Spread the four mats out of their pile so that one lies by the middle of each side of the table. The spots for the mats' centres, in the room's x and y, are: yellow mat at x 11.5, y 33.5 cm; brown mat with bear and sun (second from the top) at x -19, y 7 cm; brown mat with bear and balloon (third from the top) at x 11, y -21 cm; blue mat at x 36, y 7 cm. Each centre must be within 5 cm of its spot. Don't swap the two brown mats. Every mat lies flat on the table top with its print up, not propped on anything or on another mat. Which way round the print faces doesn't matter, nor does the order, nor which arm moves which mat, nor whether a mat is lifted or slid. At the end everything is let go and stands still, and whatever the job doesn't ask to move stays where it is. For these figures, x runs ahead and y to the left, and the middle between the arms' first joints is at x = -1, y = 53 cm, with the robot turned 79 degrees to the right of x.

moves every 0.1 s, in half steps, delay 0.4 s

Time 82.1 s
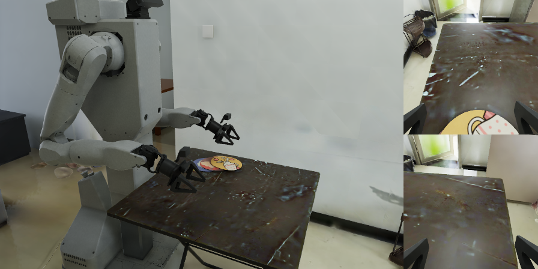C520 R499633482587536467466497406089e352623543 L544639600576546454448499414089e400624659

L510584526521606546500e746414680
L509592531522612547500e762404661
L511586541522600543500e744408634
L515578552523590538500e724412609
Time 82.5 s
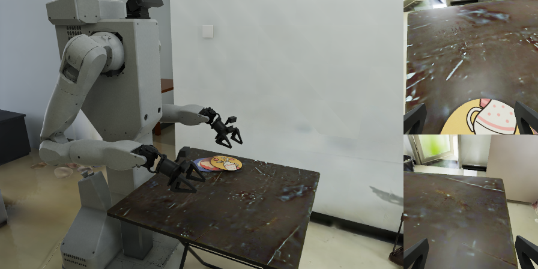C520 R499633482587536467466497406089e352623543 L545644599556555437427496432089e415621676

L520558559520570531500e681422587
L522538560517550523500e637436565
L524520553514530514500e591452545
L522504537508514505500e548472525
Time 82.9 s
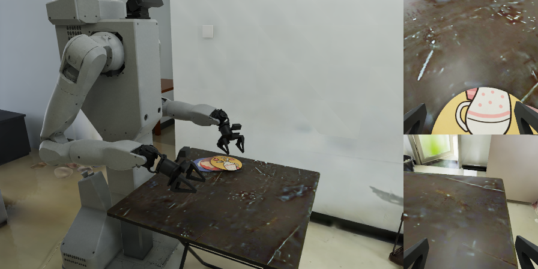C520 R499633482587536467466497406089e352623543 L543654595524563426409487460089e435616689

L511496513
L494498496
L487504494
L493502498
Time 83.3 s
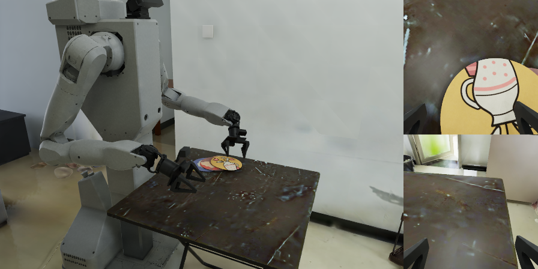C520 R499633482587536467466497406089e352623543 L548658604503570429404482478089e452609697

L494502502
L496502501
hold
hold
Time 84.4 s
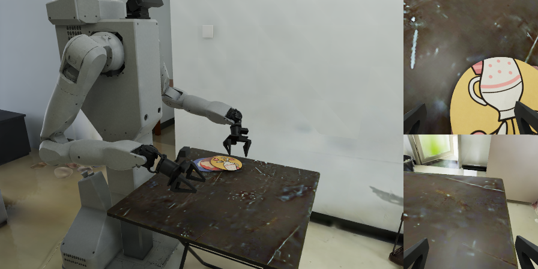C520 R499633482587536467466497406089e352623543 L546659603501570428404481480089e452609697

L498518501
L490508497
L481504494
L463502492
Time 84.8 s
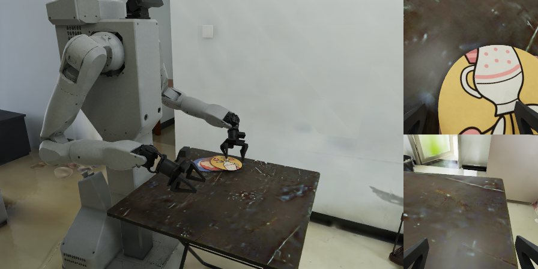C520 R499633482587536467466497406089e352623543 L543665604500570428404479480089e450609697

L449502489
L436504488
L429504488
L425504487
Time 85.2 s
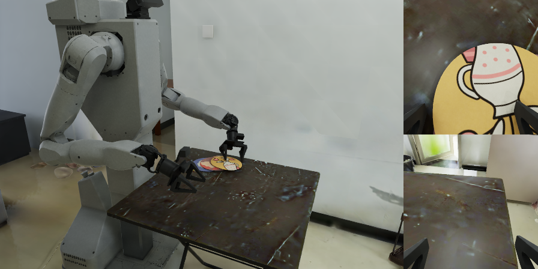C520 R499633482587536467466497406089e352623543 L540666602501569428404480480089e447609698

L425504487
L431506487
L438506489
L459504494
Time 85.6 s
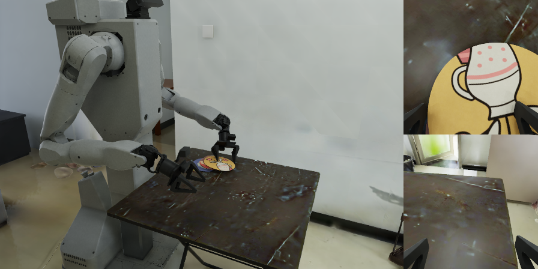C520 R499633482587536467466497406089e352623543 L529665600503569428404482479089e439608700

L473504497
L499490503
L518476504
L532478512504488488460
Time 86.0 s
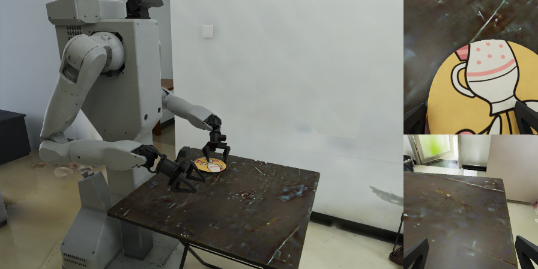C520 R499633482587536467466497406089e352623543 L517666598502569428404481479089e432608701

L541484519507474478460
L539488520508470476461
L516502513506474483481
L501510504503486490500
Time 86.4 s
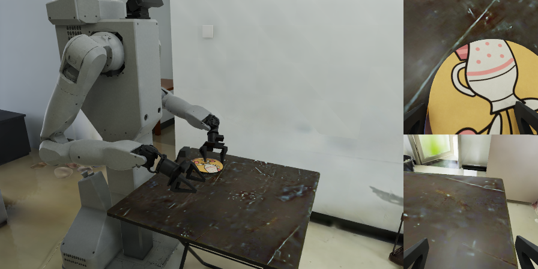C520 R499633482587536467466497406089e352623543 L518664598504570429404483477074e428608701

L499514503
L503512503
L508512504
L508512504
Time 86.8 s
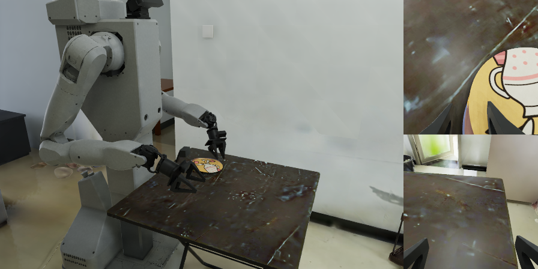C520 R499633482587536467466497406089e352623543 L523664601527571434409497460034e422609699

L510510503
L507506502
L505504502
L505504502
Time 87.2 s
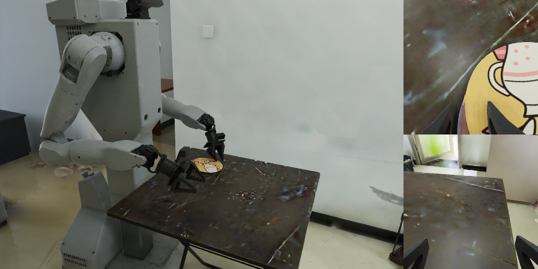C520 R499633482587536467466497406089e352623543 L524666602527571435409497459034e420609698

L505504502
L505504502
L505504502
L503504503
L503504503
L503504503
L503502503
L503502503
L503502503
hold
L501506502
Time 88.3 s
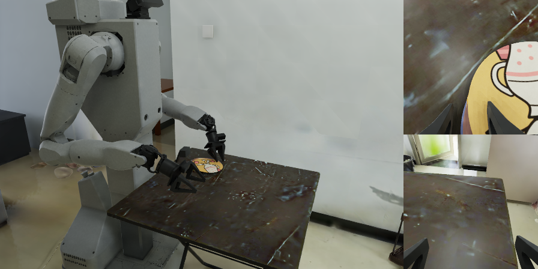C520 R499633482587536467466497406089e352623543 L524666602527570434408498460034e421610698

L501508502
L503508503
L501508504
L501508504
L500508504
L500508504
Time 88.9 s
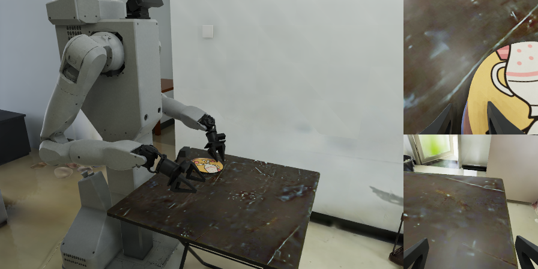C520 R499633482587536467466497406089e352623543 L525666602527570434408498460034e421610698

L500508504
L500508504
L500508504
L500508504
L501506504
L501506504
L500508504
L500508504
L496504500
L493502492
L484502487
L476504481
L465504479
L458500477496502506500
L449500476496502508500
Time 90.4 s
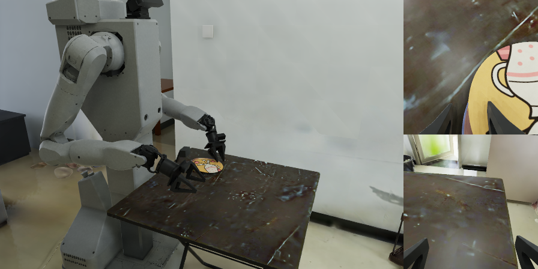C520 R499633482587536467466497406089e352623543 L525666601529570435409500459034e420610697

L444502476496504508500
L439500474494504513500
L436498472492504518500
L424500466493504515500
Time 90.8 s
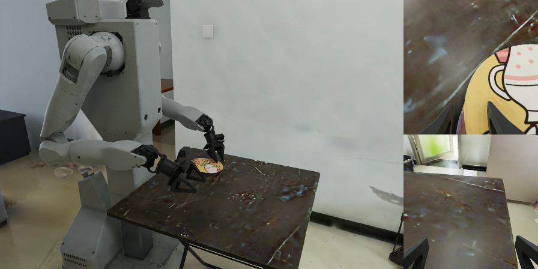C520 R499633482587536467466497406089e352623543 L522665598532570436409502458034e417610696

L416500463495502510500
L411500462496502508500
L411498462496504508500
L413498466498504507500
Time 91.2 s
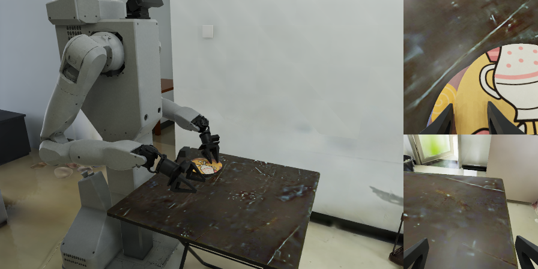C520 R499633482587536467466497406089e352623543 L513666594528570435409497458035e412609695

L413498466498502505500
L415498465496502506500
L414498464496502508500
L425498470496504508500
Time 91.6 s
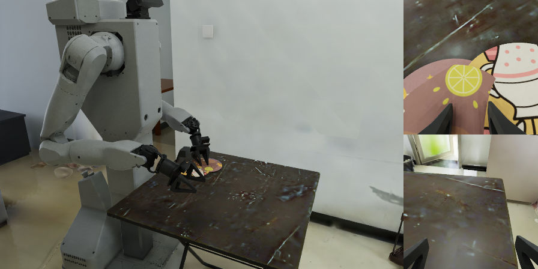C520 R499633482587536467466497406089e352623543 L501666589528571435409497458035e404608694

L433498474495504508500
L458490486496502508500
L476480492496502508500
L495460498e513492519
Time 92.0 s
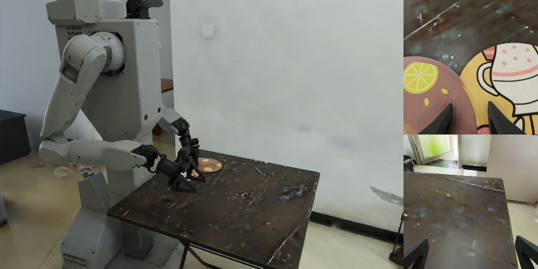C520 R499633482587536467466497406089e352623543 L487666583528570435409498458035e396606693

L506444498e522492524
L506458500
L500482500
L495494498
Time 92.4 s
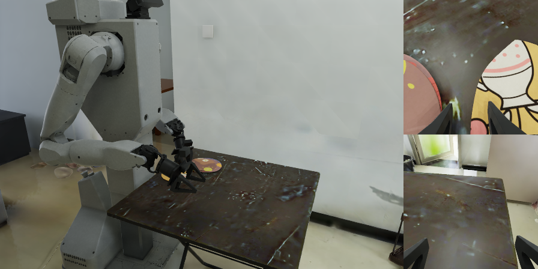C520 R499633482587536467466497406089e352623543 L482663581525571434409493458035e394604694

L494492496
L494492496
L496490495
L496494495
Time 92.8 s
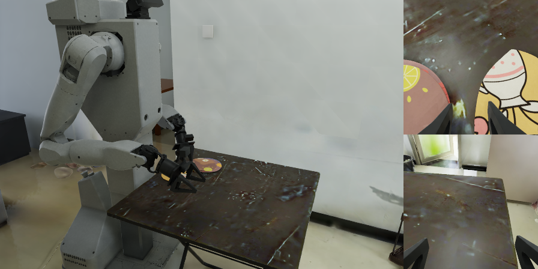C520 R499633482587536467466497406089e352623543 L484660582525571434409494459035e396603696

L497496497
L499496498
hold
hold
hold
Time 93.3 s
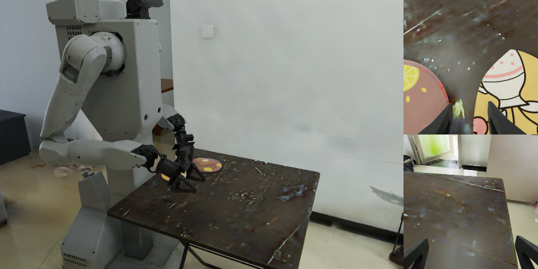C520 R499633482587536467466497406089e352623543 L484660582525571434409494459035e396603696

hold
L503492508501512497540
L507484514500522496540
L518478532498542490540
L532476546498554484522
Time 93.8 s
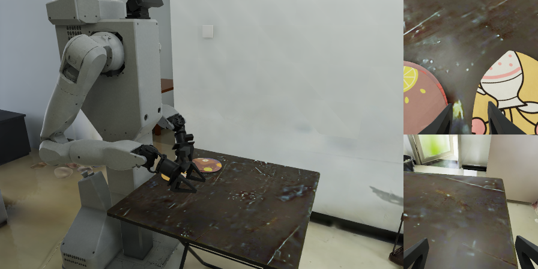C520 R499633482587536467466497406089e352623543 L484659582525570433409493459035e398603697

L533478556497570480510e656436598
L536484561499574479500e661430590
L530488553500562483500e634440568
L537490561499572481500e641438559
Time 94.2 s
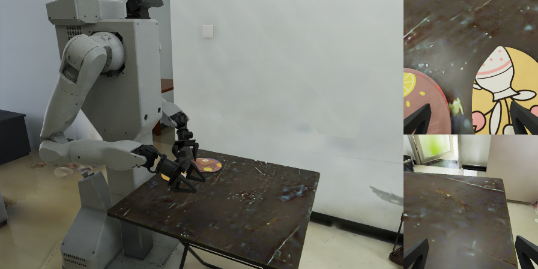C520 R499633482587536467466497406089e352623543 L484655584512568428402495479088e408599705

L542494568498582477500e645440547
L549504574497586475500e637450530
L550510573497582475500e620464513
L540508551500554483500e578480503
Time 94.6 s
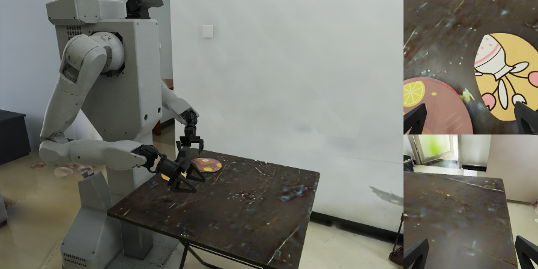C520 R499633482587536467466497406089e352623543 L486653591491566425401503514089e427592716

L539512543499548485500e559494493
L529516538497552486500
L526520531498540488500
L530514519498524490500
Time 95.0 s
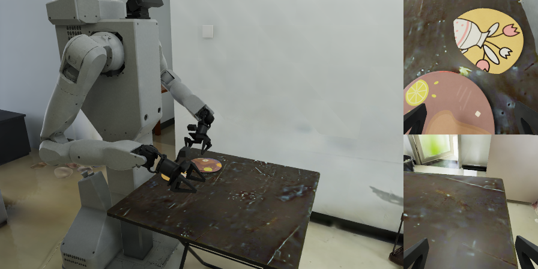C520 R499633482587536467466497406089e352623543 L493654603464567436422516560089e448586719

L518506508498510494500
L507502502
hold
hold
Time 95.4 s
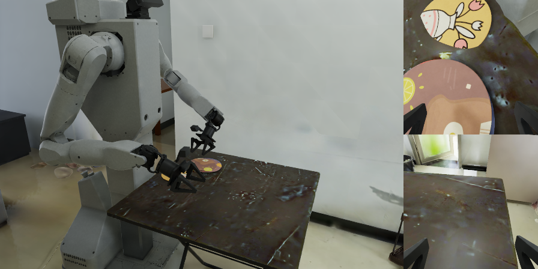C520 R499633482587536467466497406089e352623543 L496658609453569445440520577089e454586718

hold
L497520503
L493536505
L493540505
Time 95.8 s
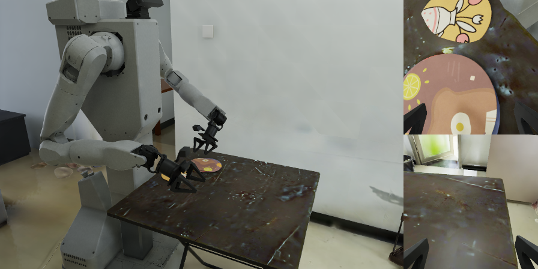C520 R499633482587536467466497406089e352623543 L497657609453570446441521578089e455587717

L494534500
L502522495
L506518493
L507508491
L513500489
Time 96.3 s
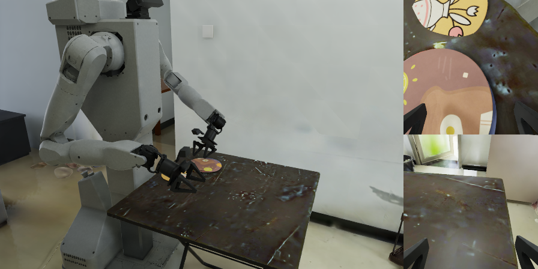C520 R499633482587536467466497406089e352623543 L496664610453569446441521578089e454589716

L519498482
L523500475
L526500467
L531498463
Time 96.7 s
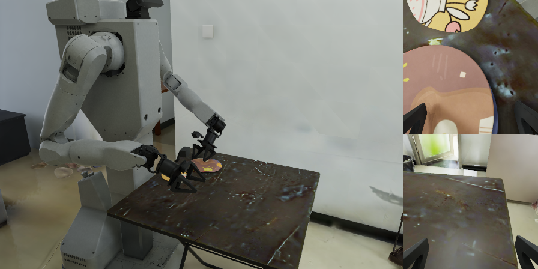C520 R499633482587536467466497406089e352623543 L496666608453569445441521578089e453592713

L535498462
L539496456
L537496456
L536498459
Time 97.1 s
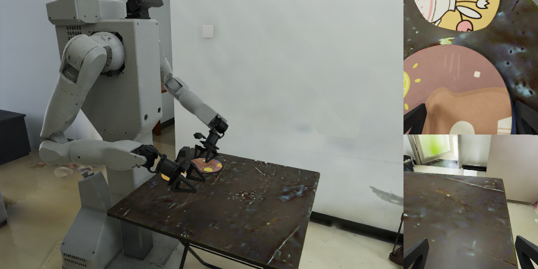C520 R499633482587536467466497406089e352623543 L500667603451569447442520579089e456597708

L534498460
L534498460
L537496456
L536498459
